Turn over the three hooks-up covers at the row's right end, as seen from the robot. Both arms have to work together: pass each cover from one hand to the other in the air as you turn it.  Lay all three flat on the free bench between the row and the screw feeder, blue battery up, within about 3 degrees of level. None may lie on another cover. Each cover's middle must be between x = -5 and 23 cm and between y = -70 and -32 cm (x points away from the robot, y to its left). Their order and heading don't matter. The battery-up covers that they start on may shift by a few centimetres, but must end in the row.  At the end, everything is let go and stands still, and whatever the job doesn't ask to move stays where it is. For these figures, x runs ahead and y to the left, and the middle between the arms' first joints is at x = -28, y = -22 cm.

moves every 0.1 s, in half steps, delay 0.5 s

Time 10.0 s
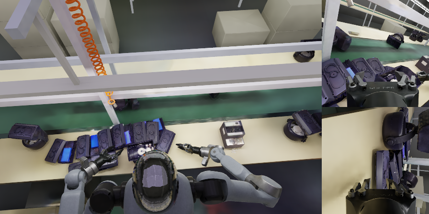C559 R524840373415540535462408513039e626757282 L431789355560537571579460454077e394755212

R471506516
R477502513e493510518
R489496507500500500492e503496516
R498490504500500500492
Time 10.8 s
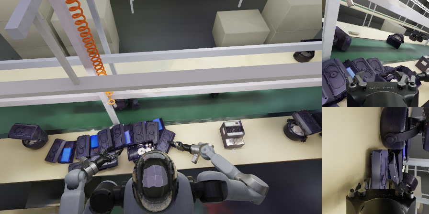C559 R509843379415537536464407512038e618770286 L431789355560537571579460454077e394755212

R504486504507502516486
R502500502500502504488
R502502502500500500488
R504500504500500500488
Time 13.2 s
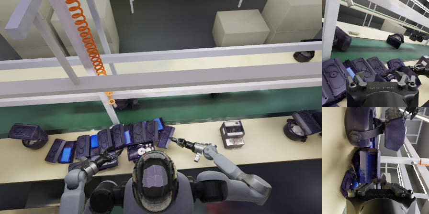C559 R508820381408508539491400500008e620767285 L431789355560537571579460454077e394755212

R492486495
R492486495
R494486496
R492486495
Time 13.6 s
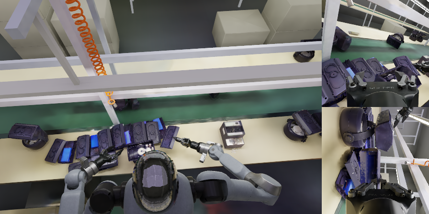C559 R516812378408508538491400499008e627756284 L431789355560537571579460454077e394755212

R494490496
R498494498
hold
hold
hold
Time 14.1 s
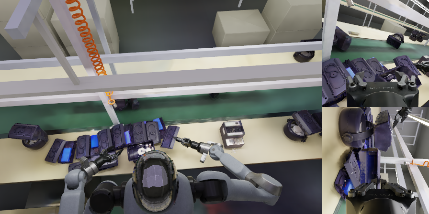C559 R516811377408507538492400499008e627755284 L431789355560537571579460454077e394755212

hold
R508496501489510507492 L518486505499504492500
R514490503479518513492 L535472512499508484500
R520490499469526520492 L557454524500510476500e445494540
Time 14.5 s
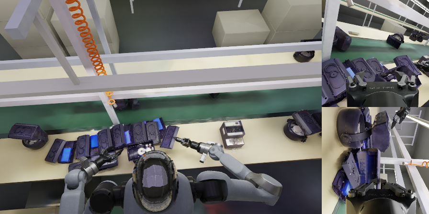C559 R515810377408506538493400499008e627755284 L431789355560537571579460454077e393755213

R526484504462534528492 L568446531500512472500e430490553
R526488502460532529492 L576448531500514474500
R522488501460530531492 L576448537500512476500
R524486508462530532492 L578448537501510480500e441502574
R522486507462526534492 L578448537503510482500e431486580
R521486509464524534492 L582452534501510486500
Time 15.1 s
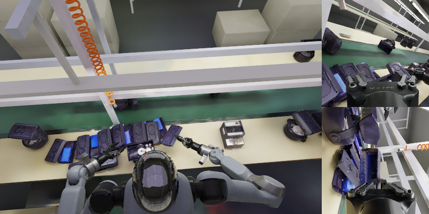C559 R518807379413503549504401512008e629752281 L437783358566530568572451451077e389756216

R521486513464524534492 L580450535501508488500
R521488513464522536492e501492486 L582448536505508490500e453496599
R519486515465520538492e501494486 L584452536504506494500e453490607
R519486517467520538492 L584460536502504500500
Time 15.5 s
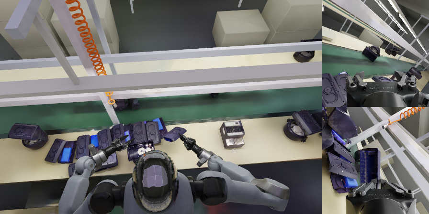C559 R525804381429501571536415538008e630747277 L454771367577516562557439445077e376758232

R515486519467518538492 L586454534504504500500
R515486519465516538492 L588454534506504502500
R517484521467514538492 L590458534506504504500
R515484521467512538492 L592462534505502508500e538548623
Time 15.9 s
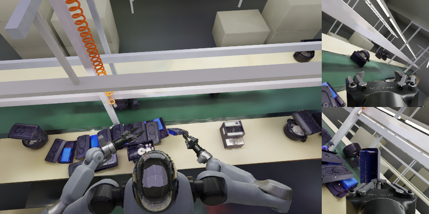C559 R531802385443506582564441549008e631744276 L470761375580509559550436442077e367759251

R516486523467512538492 L592466536505500510500e541534631
R514484525468508536492 L594474534507498515500
R514482527468508536492 L596482534507498518500
R516480529468506534492 L596494530507498522500e571508633
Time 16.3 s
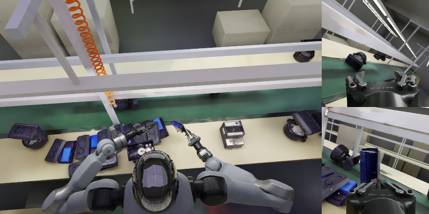C559 R536800390454514588584475548008e632741276 L487754384581510558551438440077e368767273

R514482529466504534492 L594504532506496524500e569490631
R516484531466502534492e507450522 L589530524506496528500
R520484533466502534492e503456520 L585552516506494532500
R522488534464502532492 L564576502506492536500e559484574
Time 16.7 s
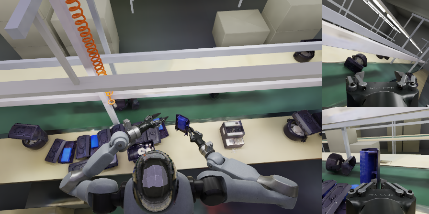C559 R541799394457525587590513541008e634734280 L505748392579516560557446438077e379775298

R522490534462500530492 L551586489506494536500e546476563
R522486534466500524492 L529582488506494536500
R522482536475500520492 L521574483504494532500
R516484529481500517492 L511552487502494524500e526480536
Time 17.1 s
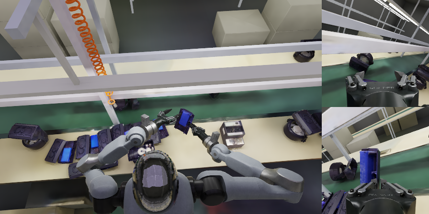C559 R543797399453535581585543530008e636725284 L521750397573525563567459438077e392777320

R512486525485500513492 L507540486503496520500e513468539
R507490516493500508492 L502516496503498510500
R503492512 L506508494
R500496504
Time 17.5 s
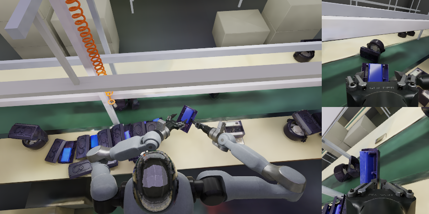C559 R547796404444548567572568511008e636724285 L531768397559542569580484442077e404774333

R500496502
R500496502
R500496502
hold
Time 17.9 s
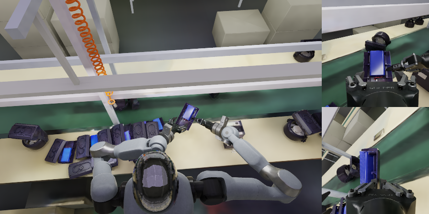C559 R549795408440550563567574505008e635732284 L532775395552547572583494444077e407771338

hold
hold
hold
L516508527
L534516554498502500500
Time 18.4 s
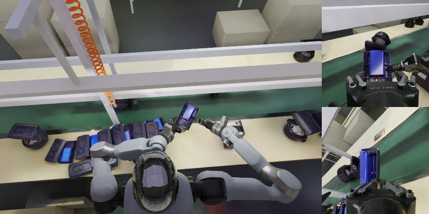C559 R549795408440550563567574505008e635732284 L532775395552547572583493444077e408771338

L537524575e523460542
L535526576498498502500e523452546
L533530574
L537534571498498502500
L528534558e526470528
L523530548e520464527
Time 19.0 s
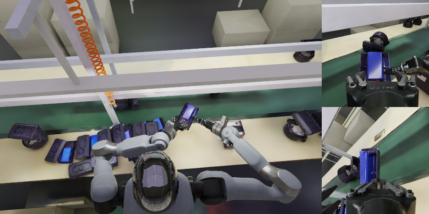C559 R549794408440550563567574505008e635732284 L537777401554547570582492443077e411769341

L514522535
L511518523
L503506512500500500464
L502500506500500500464e499486508
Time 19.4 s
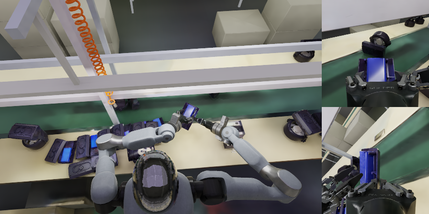C559 R549794408440550563567574505008e635732284 L546783414553548570582491443077e417763347

L500498504500500500473e497486508
L502498498500502500487
L500498498500502500487
L502498498500500500487
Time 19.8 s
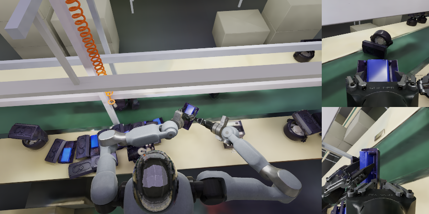C559 R549794408440550563567574505008e635732284 L549787420553549570582492444072e420759351

hold
hold
hold
hold
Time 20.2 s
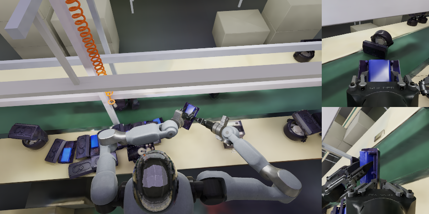C559 R550794408440550563567574505008e635732284 L549787421552549570582492444054e420758351

R498500498500500500514
R500500498500500500512
R502496494502496502510 L498500502
R511494493504492502500 L496502504e491480509
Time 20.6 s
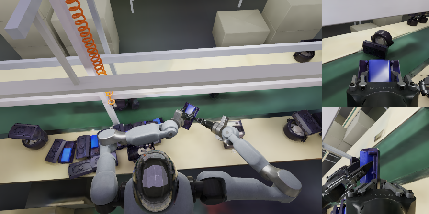C559 R549794408440550563567574505008e635732284 L549787421552549570583492444054e420758351

R519492489506488502505 L487510513e484478507
R521490485508484505500 L474516524
R523490484510480505510 L469544518499506508490
R529496486510480505509e500498500 L476562504497516512490
R528502496518480495523 L483572461495526516490
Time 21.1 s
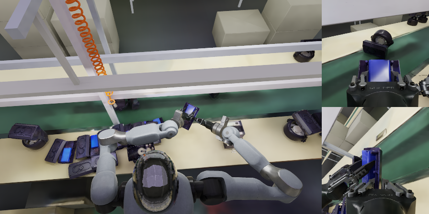C559 R549793407438548562565575507019e635729284 L549787421553549570582491444054e419757352

R524502506527480486518 L482572433495532520490
R517496509529478484512 L492564403495536520490
R517494511529478484500 L499550398495538520490
R517496513531480486500 L501544392493538520490e485456513
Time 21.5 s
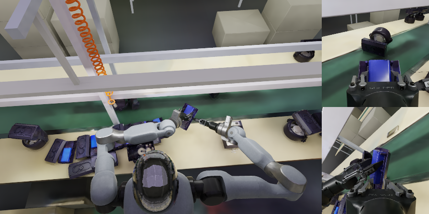C559 R551789403427540555559577522027e636723286 L547792421556551566579492439054e415754352

R515496511531480486500 L499540394495536520490e495450518
R515498509529478484500 L499540394495538520490
R515496511531478484500 L501542390495538520490
R515494515531478486500 L505540392495538520490
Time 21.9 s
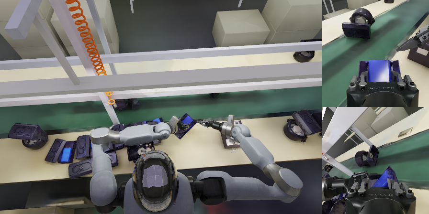C559 R553789401421538548560565546046e635731285 L546807405562561548562498422054e410751352

R513498511529478486500 L505542390493538520490e538454527
R515496515531480484500 L505548398495536518490e548456527
R513498513531478484500 L503554402497534518490
R511498513529478484500 L502574416497518510490
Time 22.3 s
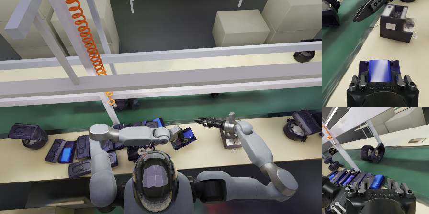C559 R555789401417537542556546569047e633738286 L546816381563573527538501408054e410743355

R513498515529478486500 L504588434
R511496513531478486500 L497578462e526522500
R511498515531478486500 L499550488e526496506
R509500513527480486500 L499526518
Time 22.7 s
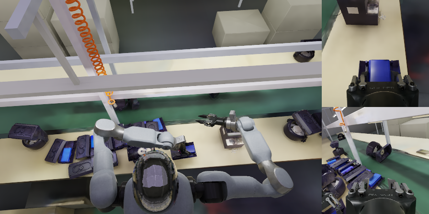C559 R556788402414538535545522586047e632743290 L548826358558582506511499401054e417737359

R509500515523484487500 L497522516
R507500511517488491500 L500512506
R505500508512492495500 L500506504e510486505
R506502504506498498500 L502502506500500500523e510484507
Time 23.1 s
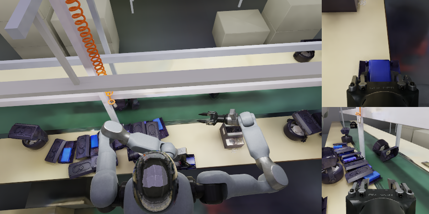C559 R558788403413540528530498595047e630747295 L548840344556583501505497400054e424741359

R504504504e504492502 L499500510502500500523
R504506502 L497502510502498500518
R506504502 L497502508502498500505
R506502504 L498502502
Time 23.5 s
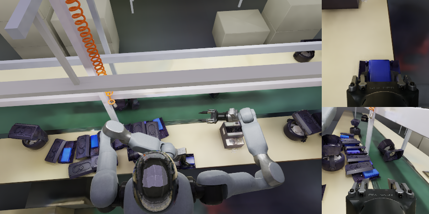C559 R559787405413543524517482597047e628749299 L548844346555583502506498400054e426741360

R506502502
hold
hold
hold
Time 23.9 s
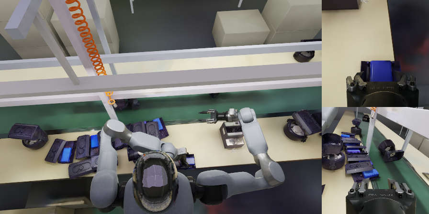C559 R559788405413543524516480597047e628749300 L548844346556583502506499400075e427739360

hold
hold
hold
L487476507
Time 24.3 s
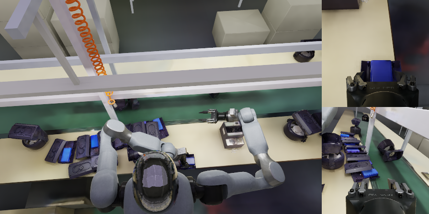C559 R559788405413543524517480597047e629749300 L548844346556583503506499400075e426738360

L475452512
L468416534502496496500
L465396542502492494500
R482510495511496491510 L462388554509478485500e421440487
R467520490519492481510e511478493 L466390554514464477500e414464474
R439532476530482472507e509480491 L459396545514460475500
R426540471536476466500 L463394544514460473500
R414538468538474470500 L459398547514460471500
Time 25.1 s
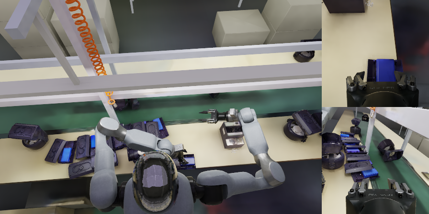C559 R559788405413543524517480597047e629749300 L544835350556583503508499400075e420733360

R414540468538472472500 L457400545514460473500
R414542466536470474500 L447406547514460473500
R412540468534468476500 L443406544514460471500e439538450
R414542470531468480500 L433432536512464477500e443544446
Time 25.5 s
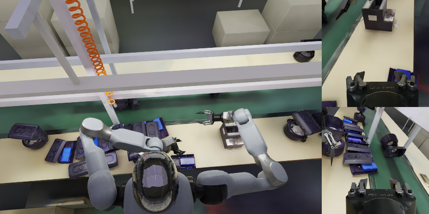C559 R555792405418551527509465593056e630746298 L535814363563574525532505405075e403726356

R413540476533466484500 L436448524509470479500
R415540478533466488500e467560514 L447472511507478484500
R415540478533466490500e463564514 L458488501505484488500
R415544480530466494500 L478498497502492494500
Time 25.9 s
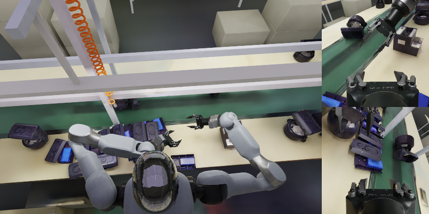C559 R539802400427562528478439576056e629749298 L523791377563554556564505423075e387729346

R417546482530464496500 L494502496
R421550487532466498500
R422550491532466502500
R432550491526470504500 L502498498
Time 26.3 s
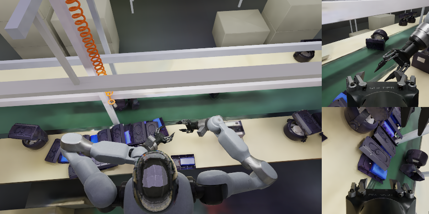C559 R525810397429565527456429555056e625757301 L512782383557542571578501437075e379734338

R446546498522476505500e478514527 L502498498
R462536501518482505500e494494532
R476530504514486503500
R490516505506494500500
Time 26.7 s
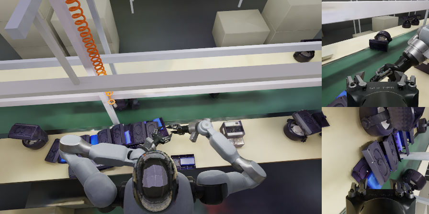C559 R510819395425562524443421523056e617768304 L509782382555540573580500440075e377736336

R494506502e499496508
Re504492506
hold
hold
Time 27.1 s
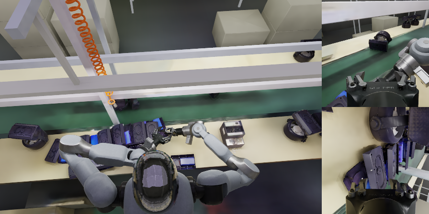C559 R497828395418554520444417495056e612772308 L509782382555540573580500440075e377736336

hold
R485516507
R469534514
R451540513
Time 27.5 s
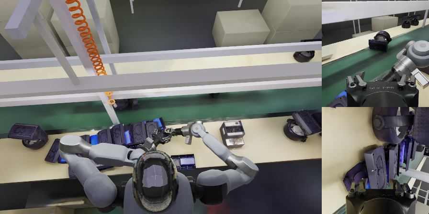C559 R496830395418554519444417493056e611772310 L509782382555540573580500440075e377736336

R445540512e473506540
R453530511e481494543
R463526508
R463514508503500510500
R458506505505498520500
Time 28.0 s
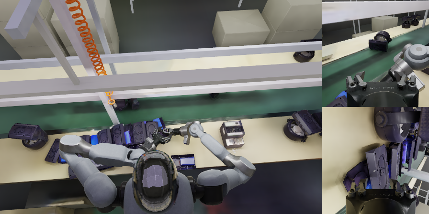C559 R494833397418554519444418493056e609774312 L509782382555540573580500440075e377736336

R478504499495500514500e495494518
R490494495488504505500e509480521
R498482500490504501488
R496478500492504503488
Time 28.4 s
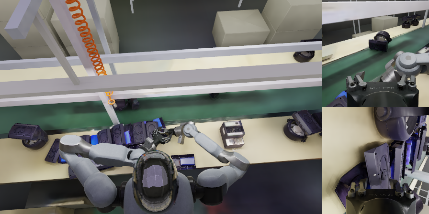C559 R485839399418554519444418494056e604776318 L509782382555540573580500440075e377736336

R494478500492504503478
R494478500492504503484e509484511
R494484498496502504472e511480515
R496490500500500502479
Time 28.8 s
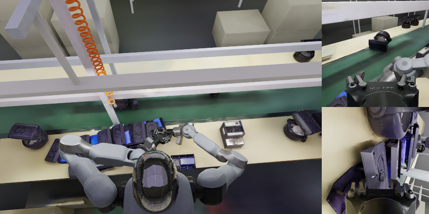C559 R480840400414547519452412497055e602776321 L509782382555540573580500440075e377736336

R496492500500500500480
R496492500500500500480
R496492500
R496494500
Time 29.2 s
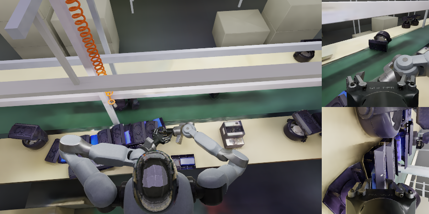C559 R480837400414547519453412505036e603774322 L509782382555540573580500440075e377736336

R496494500
R498494500
R498496500
hold
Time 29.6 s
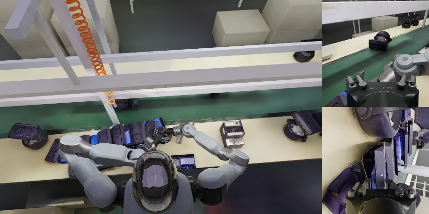C559 R480837400414547519453412505035e604773323 L509782382555540573580500440075e377736336

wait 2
R510492503
R522486505
R545478513
R563472518
R582458526e546446497
R590446528e550436495
R575460521482512503490
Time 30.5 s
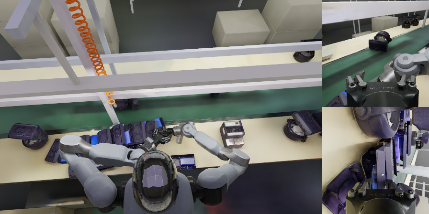C559 R481835399414547519454412505034e605772323 L509782382555540573580500440075e377736336

R547478509459524507490
R534488500451526509490
R536484504453526511490
R538482509455526511490
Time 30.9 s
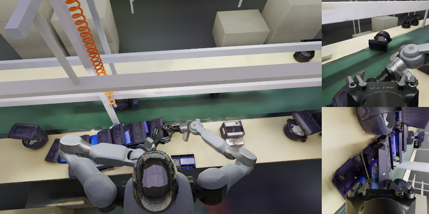C559 R493828402413546519454411505033e611765321 L509782382555540573580500440075e377736336

R538486507455526513490
R538484507455526515490
R540486505453526515490
R540486505453524515490
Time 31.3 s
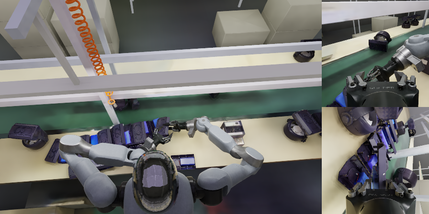C559 R502822403413545519464415538033e617759320 L509782382555540573580500440075e377736336

R538486505455524515490
R538486507455524517490
R538484503455522519490
R538486503455522519490
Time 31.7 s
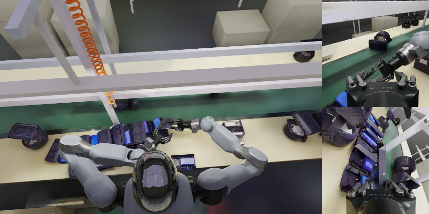C559 R507817404412542521484430570033e620755318 L509782382555540573580500440075e377736336

R536486502455522519490
R534484502454520521490e506504476
R534484500454520521490e506506476
R534482502454520523490
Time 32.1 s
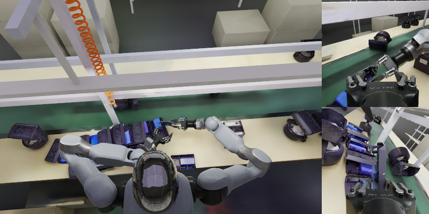C559 R512812404410537523503454589033e622753315 L509782382555540573580500440075e377736336

R534482500454518523490
R532482502452516523490 L502504502
R532480502452516523490 L504506504
R528476502452514523490 L506514506
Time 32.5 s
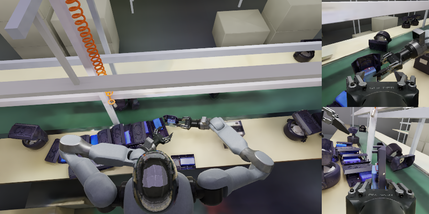C559 R518807405408530525524493597033e624752312 L509782382555540573580500440075e377736336

R528476498452514523490 L507518509
R526472500454512523490 L507520509
R524474500452510523490e505502482 L507518511
R518474501458510521490e503502486 L505518508
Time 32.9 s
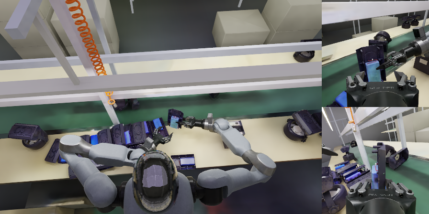C559 R523801405407523529535531588033e625751309 L509782382555540573580500440075e377736336

R516476503465508518490 L504518506
R510484497473504512490 L504514504
R508486501481504509490 L504512502
R506492498490502505490 L502506502
